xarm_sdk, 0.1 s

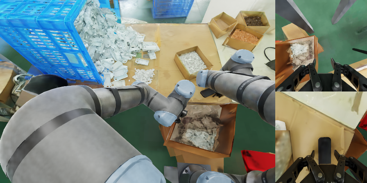R 497 -402 10, 0 1 -100, -90 -44 0, 76. L 335 -150 -1, 0 0 -100, 36 93 0, 61. Camera 74 2 754, 47 7 -88, 7 -100 -4
right.set_servo_cartesian([497.0, -402.1, 9.8, 180.0, 0.4, -63.8])
right.set_gripper_position(742)
left.set_servo_cartesian([334.6, -150.4, -1.5, -179.7, 0.0, 158.9])
left.set_gripper_position(587)

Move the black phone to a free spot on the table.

right.set_servo_cartesian([497.0, -402.1, 9.7, 180.0, 0.3, -63.8])
right.set_gripper_position(701)
left.set_servo_cartesian([334.6, -150.4, -1.7, -179.7, 0.0, 158.8])
left.set_gripper_position(586)
